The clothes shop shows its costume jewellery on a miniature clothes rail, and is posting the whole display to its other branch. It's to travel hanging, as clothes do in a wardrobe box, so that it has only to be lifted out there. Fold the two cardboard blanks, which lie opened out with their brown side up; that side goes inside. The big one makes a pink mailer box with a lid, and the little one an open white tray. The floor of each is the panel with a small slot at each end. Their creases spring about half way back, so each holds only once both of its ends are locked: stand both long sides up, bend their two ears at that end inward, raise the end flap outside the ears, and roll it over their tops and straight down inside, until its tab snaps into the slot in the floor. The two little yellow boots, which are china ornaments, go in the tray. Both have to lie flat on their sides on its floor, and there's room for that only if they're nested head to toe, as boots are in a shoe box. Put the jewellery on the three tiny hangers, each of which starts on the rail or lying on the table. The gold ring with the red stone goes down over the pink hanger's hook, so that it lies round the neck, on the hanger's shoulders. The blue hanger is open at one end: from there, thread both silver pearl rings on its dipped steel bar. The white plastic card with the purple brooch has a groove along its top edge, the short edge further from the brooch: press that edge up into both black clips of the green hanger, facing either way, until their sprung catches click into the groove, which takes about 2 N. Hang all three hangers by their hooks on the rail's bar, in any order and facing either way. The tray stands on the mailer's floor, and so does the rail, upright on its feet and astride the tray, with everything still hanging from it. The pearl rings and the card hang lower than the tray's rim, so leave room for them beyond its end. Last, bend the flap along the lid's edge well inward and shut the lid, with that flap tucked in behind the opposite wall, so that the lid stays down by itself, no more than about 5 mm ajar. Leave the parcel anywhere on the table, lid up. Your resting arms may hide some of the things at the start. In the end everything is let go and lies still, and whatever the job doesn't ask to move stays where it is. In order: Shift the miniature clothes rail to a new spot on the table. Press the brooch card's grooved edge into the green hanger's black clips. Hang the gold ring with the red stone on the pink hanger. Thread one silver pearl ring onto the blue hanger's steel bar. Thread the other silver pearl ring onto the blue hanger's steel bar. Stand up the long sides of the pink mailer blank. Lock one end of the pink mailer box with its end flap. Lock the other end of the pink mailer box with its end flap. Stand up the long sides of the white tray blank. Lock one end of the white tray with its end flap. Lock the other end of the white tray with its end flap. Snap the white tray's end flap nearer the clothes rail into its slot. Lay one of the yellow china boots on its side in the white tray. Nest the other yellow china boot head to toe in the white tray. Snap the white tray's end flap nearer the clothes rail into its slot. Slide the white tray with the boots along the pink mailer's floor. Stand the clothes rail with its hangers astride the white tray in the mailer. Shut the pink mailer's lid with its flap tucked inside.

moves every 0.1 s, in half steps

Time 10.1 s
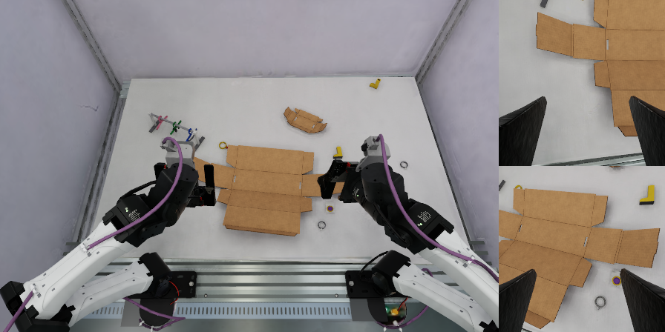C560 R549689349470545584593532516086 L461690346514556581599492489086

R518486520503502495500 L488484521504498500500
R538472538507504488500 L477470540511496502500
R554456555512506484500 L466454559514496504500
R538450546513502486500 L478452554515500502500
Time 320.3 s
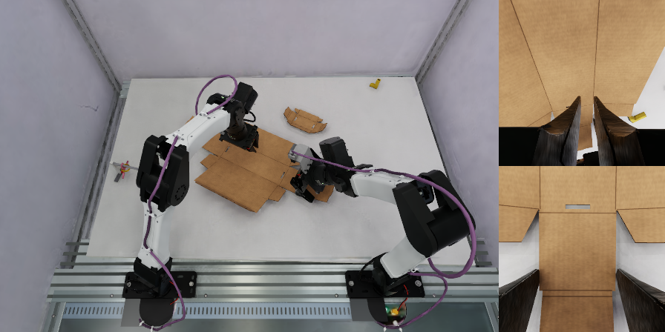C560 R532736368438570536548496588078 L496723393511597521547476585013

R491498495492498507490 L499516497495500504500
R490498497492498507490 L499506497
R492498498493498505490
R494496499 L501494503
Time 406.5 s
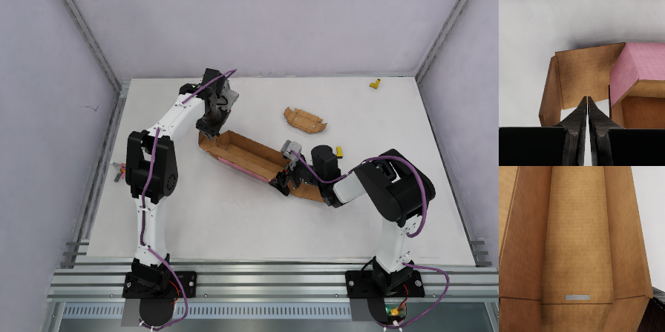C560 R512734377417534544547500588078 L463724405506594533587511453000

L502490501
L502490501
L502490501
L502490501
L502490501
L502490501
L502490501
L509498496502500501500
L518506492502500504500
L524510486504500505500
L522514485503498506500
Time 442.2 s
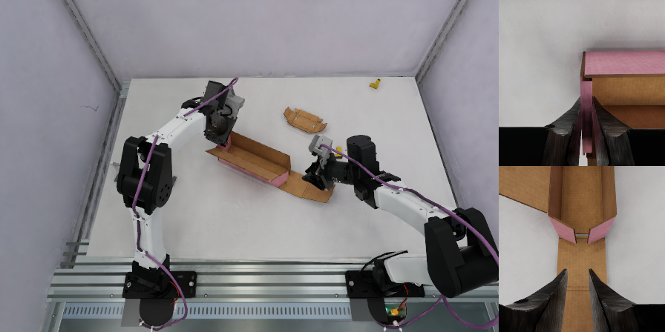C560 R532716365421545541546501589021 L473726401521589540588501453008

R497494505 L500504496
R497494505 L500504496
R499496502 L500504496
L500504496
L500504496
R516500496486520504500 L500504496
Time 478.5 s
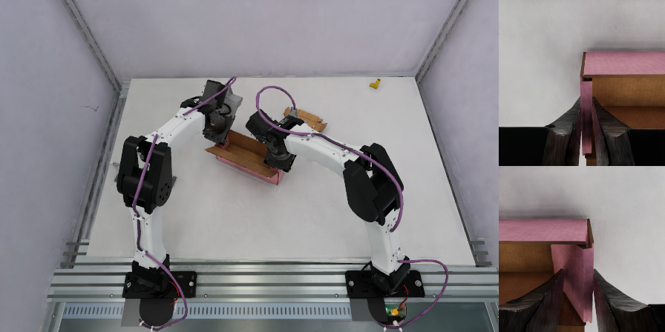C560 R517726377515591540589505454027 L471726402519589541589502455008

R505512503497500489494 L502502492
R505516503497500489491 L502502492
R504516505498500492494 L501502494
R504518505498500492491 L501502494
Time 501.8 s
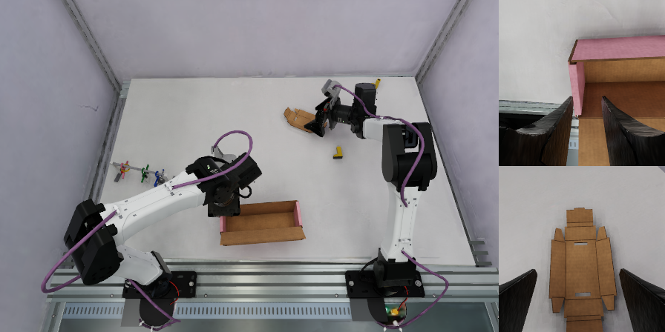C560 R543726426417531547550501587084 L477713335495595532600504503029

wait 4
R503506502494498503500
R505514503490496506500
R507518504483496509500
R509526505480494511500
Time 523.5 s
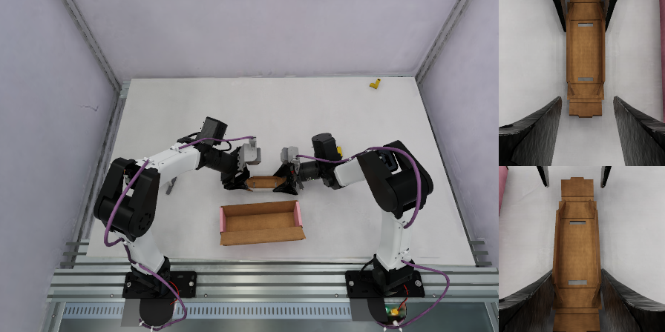C560 R510735367405531497497501600044 L492726366575566502503499400053

R502502501500502488490 L509538505
R502502501501504491490 L510548503
R502502501500502493490 L511552504
R502502501500504493490 L509538508
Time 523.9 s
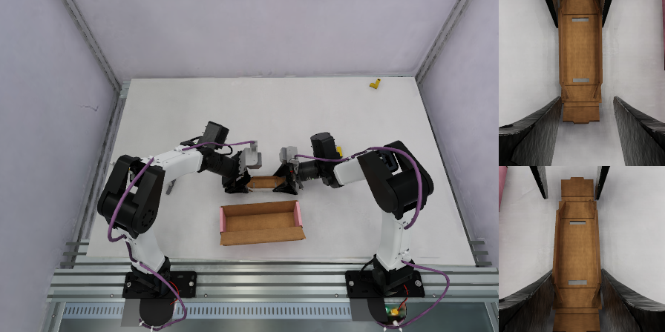C560 R510735367405532497497501600044 L493731365575566500502498400053

R502502501500504493490 L509522512
R502500501500504493490 L508512514
R502502501500504493490 L506512513
R502502501500504493490 L506512510503502499491
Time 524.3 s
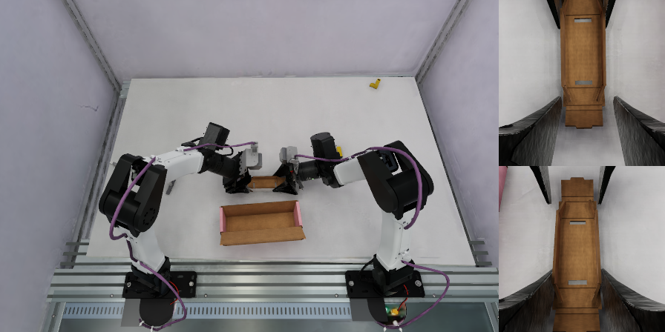C560 R510735367405532497497501600044 L493732366575566501502499400053

R502502501500504493490 L505512507503502499491
R502502501500504493490 L504506505503502499484
R502502501500504493490 L503500502501502498490
R502502501500504493490 L503498502501500498480
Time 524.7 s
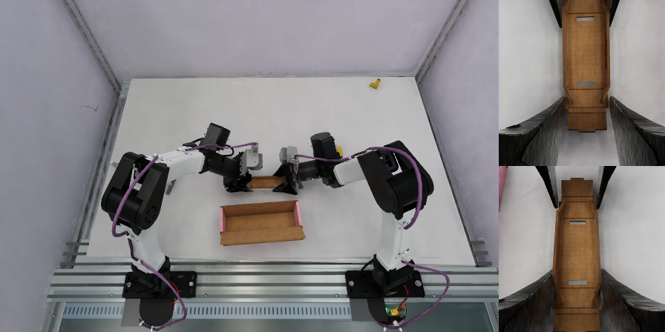C560 R510735367405532497497501600044 L494734367575566501502499400044

R502502501500504493490 L506500501501502498480
R502502501500504493490 L508500502501502498471
R502502501500504493490 L511498502501500498471
R502502501500504493490 L509498501501500498471
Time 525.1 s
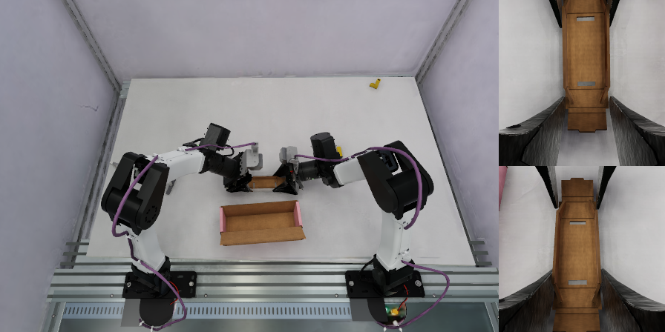C560 R510735367405532497497501600044 L494734367575566501502499400044

R502502501500504493490 L509498501
R502502501501504494490 L506490501
R502502501500504493490 L506484501
R502500501500504493490 L503478502
R502502501500504493490 L502472501
R502502501500504493490 L502468501
R502502501501504494490 L499462502
R502500501501504494490 L499458502
R502500501500504493490 L499460502
R502502501500504493490 L499460502
R503502502501504494490 L500460500
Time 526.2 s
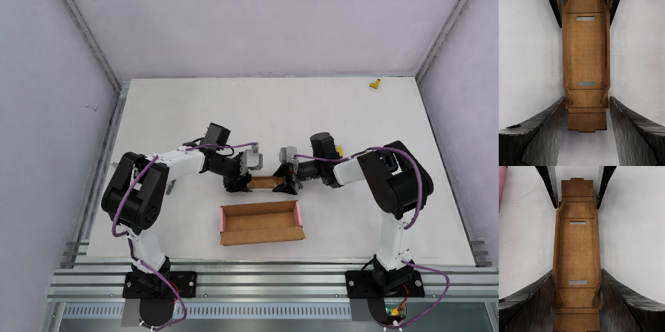C560 R509735367405532497497501600044 L493734367575566501502499400044

R503502502501504494490 L500460500
R503502502501504494490 L502460501
R503502502501504494490 L502460501
R503502502501504494490 L501460503
R505502503501504494490 L503464502
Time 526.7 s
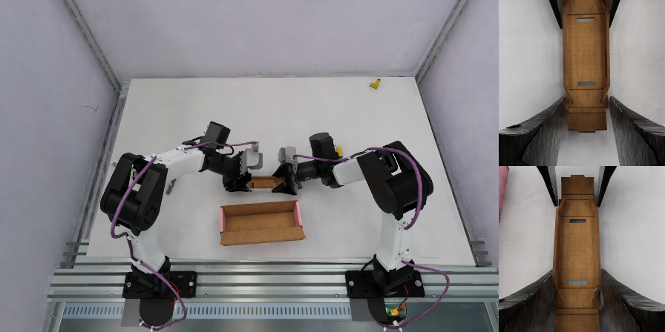C560 R509735366405532496497501600044 L493732366574568500502498400044

R507502504501504494490 L505470503
R509504505501504494490 L507480504503502495490
R509504505500504493490 L508488507503502495490
R510506503500504493490 L508494507503502495490
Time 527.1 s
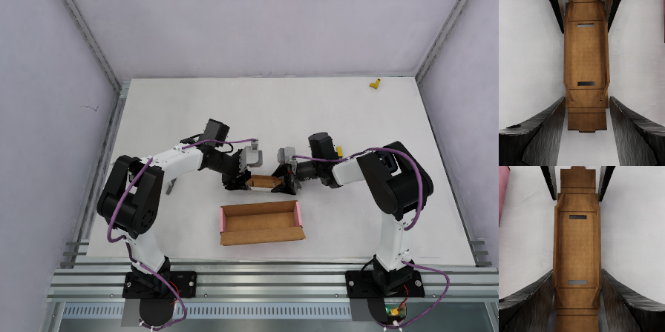C560 R508734366406533496496500600044 L493729366574567501502498400044

R508506502499504495490 L507498504
R508506502499504495490 L505498503
R508506502498504496490 L505500503
R506506501498504496490 L505500503
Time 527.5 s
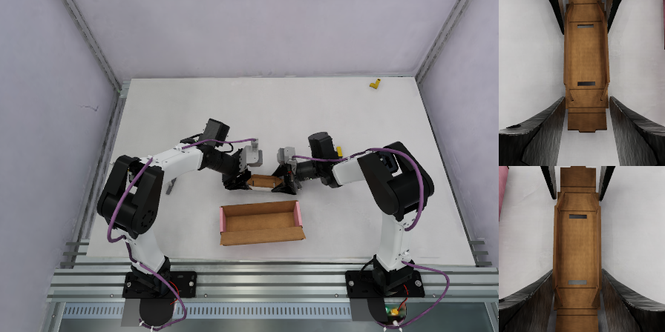C560 R508734366406533497496499600044 L493729366574567501502499400044

R506506501498504496490 L506500501
R506506501498504496490 L506500501
R506506501498504496490 L503500502
R506506501
R506506501
R506506501
R507506500
R504506500
R505506499496504500490 L504512500
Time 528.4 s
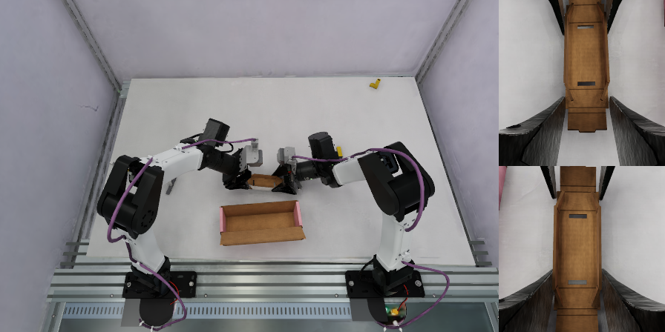C560 R509734367406534497497498600044 L493729366575566501502499400044

R505506499496502502490 L504522500
R505506499495502504490 L507532500
R505506499496502507490 L504538500
R506506497496502507490 L504542500
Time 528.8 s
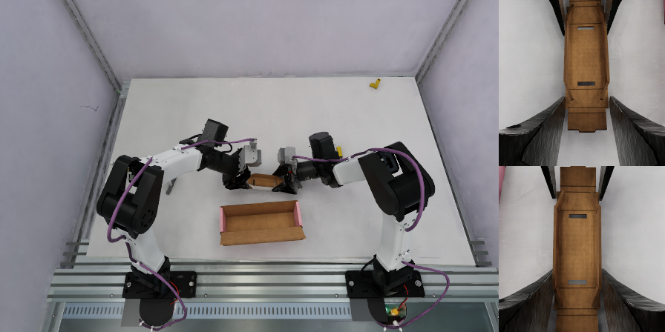C560 R509734367406534498497498600044 L494729367577564501502500400044

R505506496493502508490 L504542500500500504514
R503506495492502509490 L503542499499500506512
R501508494492500509490 L498536499498498508511
R500506493495498509490 L485540489489496515500
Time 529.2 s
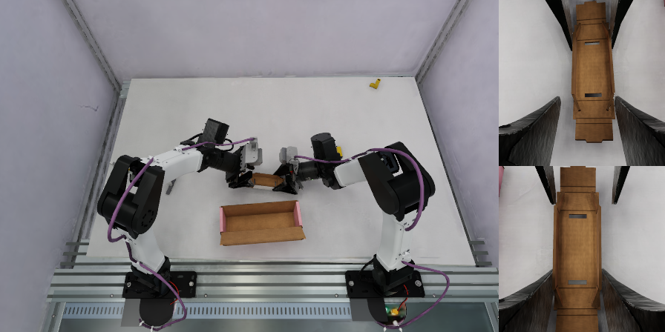C560 R509734367405532499499498600044 L497726369581558503498507400055

R500506493494498506490 L474542485483492520500
R501508491494498506490 L472540484482492522500
R501508491494498506490 L470542485482490522500
R501508491494498506490 L470542485482490522500
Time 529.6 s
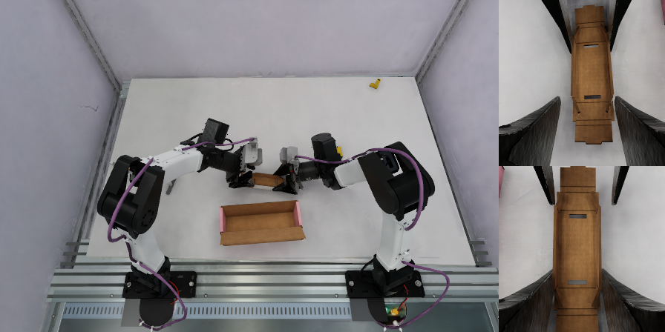C560 R509734367405532500499498600044 L497726369582558502497507400055

R501508491495498504490 L469542486484490523500
R501508491495498504490 L470544485483490525500
R501508491495496504490 L469544486483488525500
R501508491495496504490 L469544486481488524500
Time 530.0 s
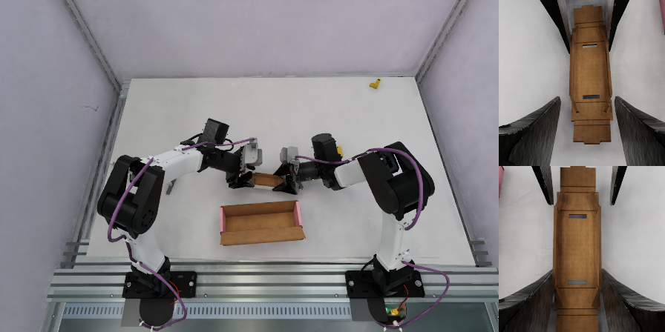C560 R509734367405531500499498600044 L497726368582558501497506400055

R501508491495496504490 L470542487484488523500
R501508491495496504490 L473538491487490522500
R501508491494498503490 L477534496489490519500
R501508491495498501490 L483528497492492514500
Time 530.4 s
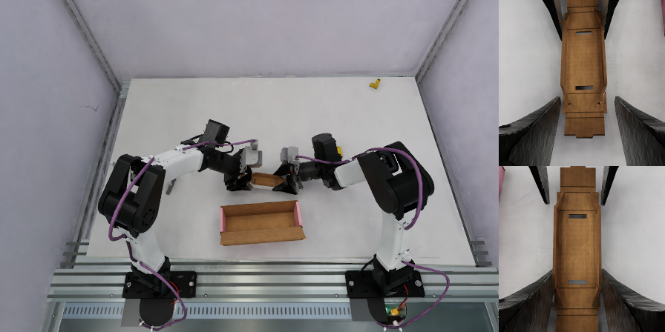C560 R509734367405530499499498600044 L495730367577563500499501400055

R501508491495498501490 L488518500495494509500
R501508491495498501490 L495506501
R500508493495498501490
R500508493495498501490
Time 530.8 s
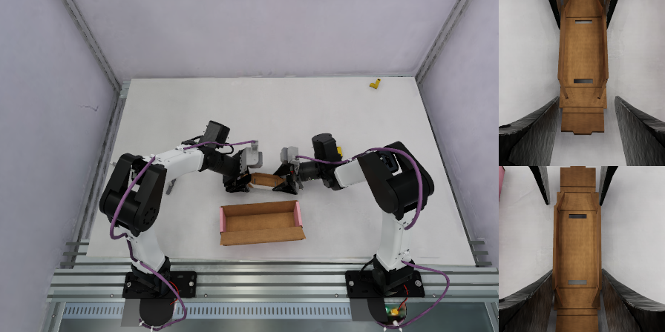C560 R509734367405530499499499600044 L493731367575566501502499400055

R501508491
R501508491 L503498502
R501508491 L503498502
R501508491 L503498502
R501508491
R501508491
R501508491
R501508491
R501508491495498501514
R501508491495498501507
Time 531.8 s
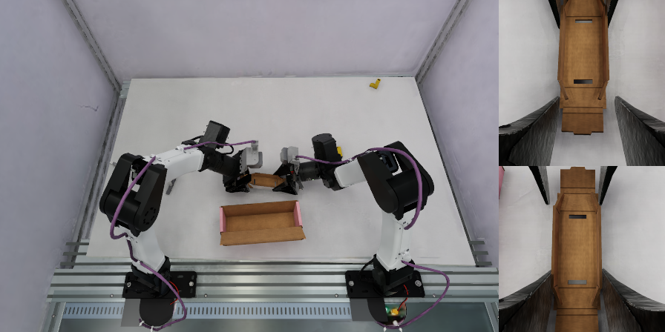C560 R510735368405531500500499600049 L493732367575566501502499400055

R501506491496498502505 L502496501
R498502487496494502500
R498500487498494503500
R498502487498494503500
R498500487498494503500
R498502487498494503500
R498504487499494502500
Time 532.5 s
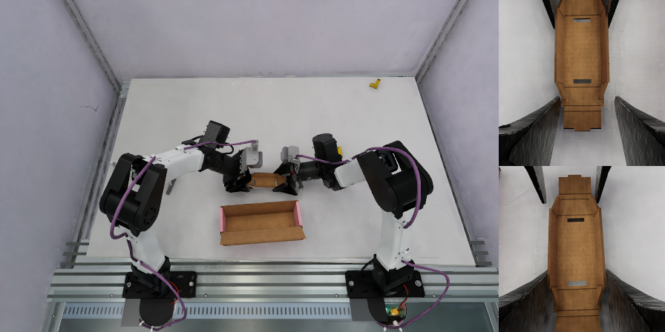C560 R510735368405530501501500600052 L494731367575566501502499400055

R498504487499494502484
R498504487499494502484
R499504490499494502488
R498502492500496500492
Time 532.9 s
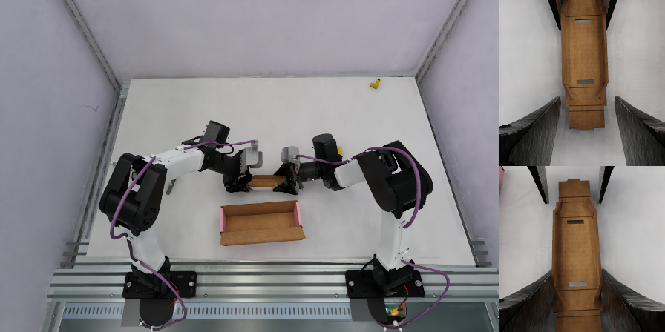C560 R510735367405530500500501600045 L494731367575566501501499400055

R497502494502496501492
R497502494502496501492
R498502492
R498502492
R498502492
R498502492
R498504492
R498504492
R498502492
R500504493
R498504492
R498504492
R498504492
R498504492
R498504492
R498504492500496496490
R498504492501496491490 L500496500
R497504494501496487490 L500494500
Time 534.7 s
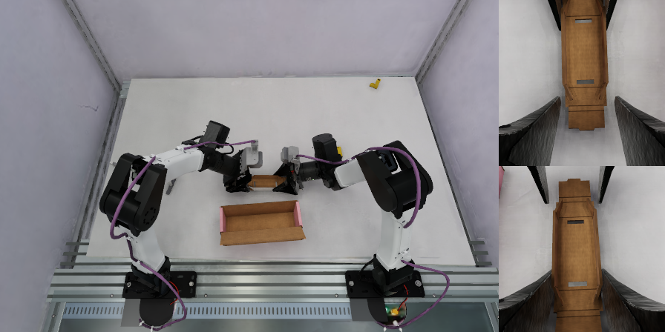C560 R510735367405530499499501600045 L494731367575566501501499400055

R500504496501498482490 L500492500
R500504496500498484490 L500492500
R500504496501500487490 L500492500
R500504496501500491490 L500492500
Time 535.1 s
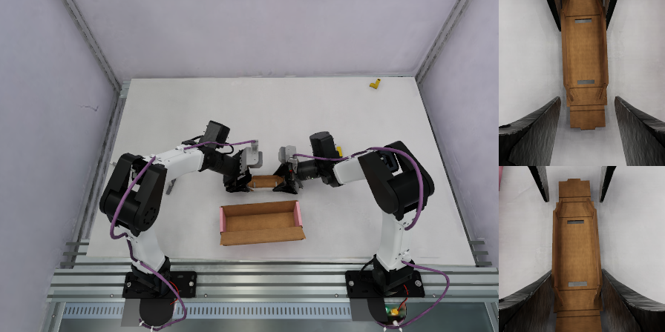C560 R510735367406534498498501600045 L494731367575566501501499400055

R500504496502500492490 L500492500
R500502496501500494490 L500492500
R500502496501500494490 L498496499
R500502496501500494490
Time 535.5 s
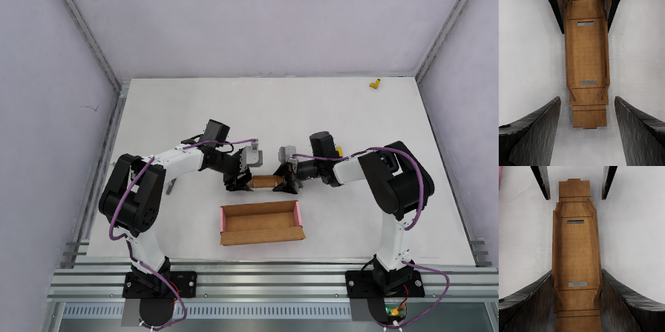C560 R510735367406534498498501600045 L494730367576565501501500400055

R500504496501500494490 L498502496
R500502496501500494490 L499502497
R500502496501500494490
R500504496501500494490
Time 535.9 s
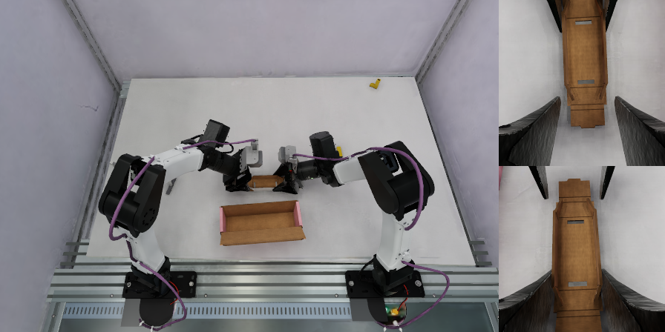C560 R510735367406534498498501600045 L494730367575566501501499400055

R500502496501500494490
R500502496501500494490
R500502496501500494490 L502506501500496500500
R500502496501500494490 L503512502500494500500
R500502496501500494490 L505514503500492500500
R500502496501500494490 L503516502502494501500
R500502496501500494490 L501516498
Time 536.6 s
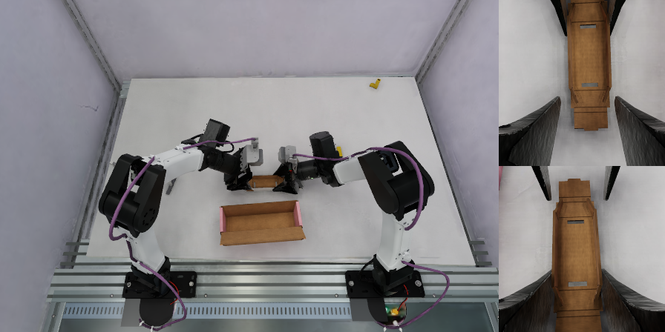C560 R510735367406534498498501600045 L494730368576565502503500400055

R500502496501500494490 L499520495499496502489
R500502496501500494490 L497520494498496503489
R500504496501500494490 L495520493498496503483
R500502496501500494490 L497518494498496503490
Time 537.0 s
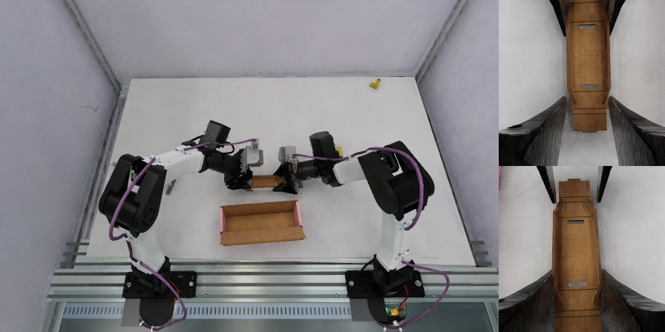C560 R510735367406534498498501600045 L495731367576565503504500400040

R500502496501500494490 L498514499500498504481
R500502496501500494490 L501508503501498503487
R500504496501500494490 L503504502501500503481
R500502496501500494490 L504504500499500502489
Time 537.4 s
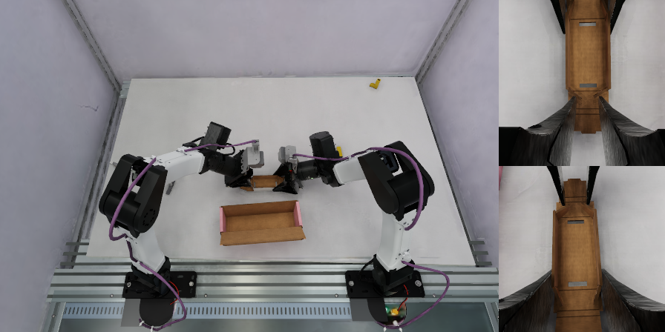C560 R510735367406534498498501600045 L495731367576565504505500400022

R500502496501500494490 L507504500499500502492
R500502496501500494490 L510504499
R500504496501500494490 L509504501
R500502496501500494490 L506502501
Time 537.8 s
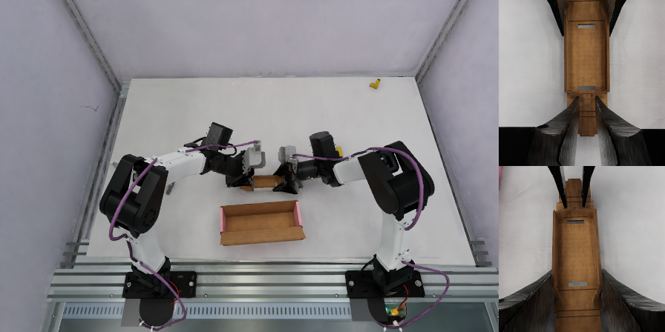C560 R510735367406534498498501600045 L495732367575566504505500400015

R500502496501500494490 L503502502
R500502496501500494490 L503502502
R500502496501500494490 L503502502
R500504496501500494490 L503502502
R500504496501500494490 L503502502
R500502496501500494490 L503502502
R500502496501500494490 L503502502
R500504496501500494490 L503500502
R500502496501500494490 L502498504
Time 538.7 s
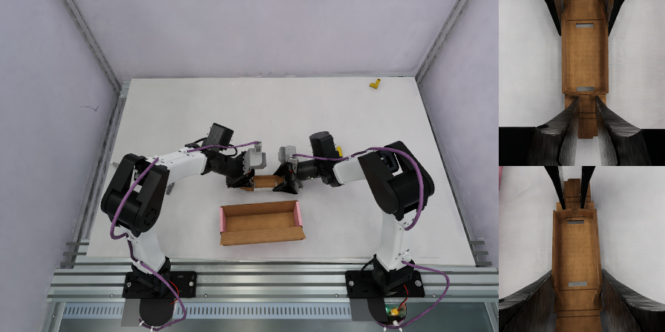C560 R510735367406534498498501600045 L496733366575566503505499400015

R500502496501500494490 L501494505
R500502496501500494490 L501494505
R500504496501500494490 L502494504
R500504496501500494490
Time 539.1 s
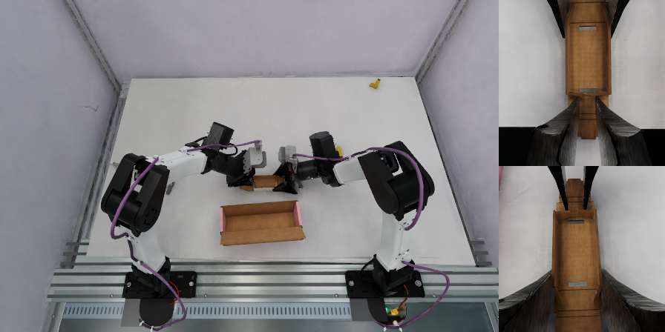C560 R510735367406534498498501600045 L496732367575566504505500400015

R500502496501500494490
R500502496501500494490
R500502496501500494490 L503500499
R500502496501500494490 L505500499
R500502496501500494490 L505500499
R500502496501500494490 L505500499
R500502496501500494490 L494482499
R500502496501500494490 L480462498
R500504496501500494490 L473462498487482495500
R500502496501500494490 L468464500475462492500
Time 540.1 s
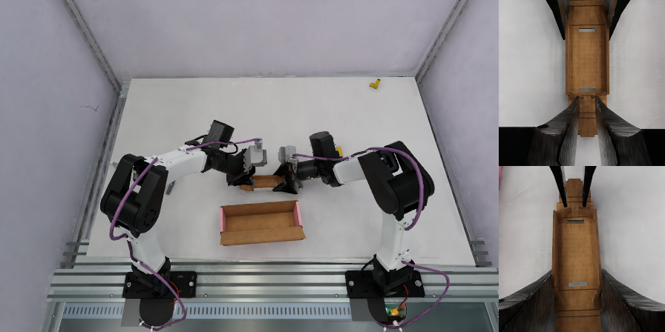C560 R510735367406534498498501600045 L496729367575566504507498400015

R500502496501500494490 L463472499463446488500
R500502496501500494490 L462484498454436487500
R500502496501500494490 L462496494450432487500
R500502496501500494490 L464498495450428487500
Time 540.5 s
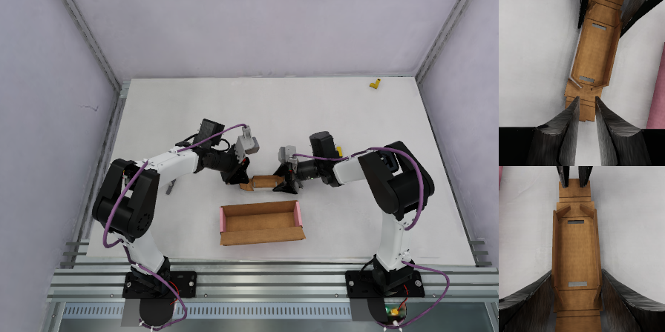C560 R510735367406534498498501600045 L493727368576564511529481406015

R500502496501500494490 L463494499451426485494
R500504496501500494490 L460492505453424486494
R500502496501500494490 L460492509454424487495
R500502496501500494490 L459496511455422490500
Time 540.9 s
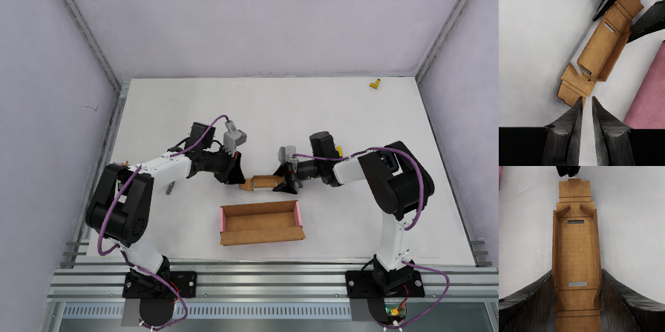C560 R510735367406534498498501600045 L489726367575563521557455431008

R500502496501500494490 L458498508455422490500
R500502496501500494490 L458500508454422492500
R500502496501500494490 L456500509452422491500
R500502496501500494490 L454500510452422491500
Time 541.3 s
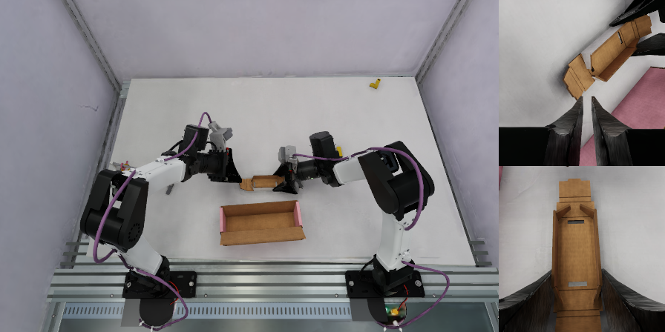C560 R510735367406534498498501600045 L486725368569566530572440465008

R500502496501500494490 L457510507457426491492
R500502496501500494490 L459518504460432493492
R500504496501500494490 L467540501474450497500
R500504496501500494490 L474558505487466499500
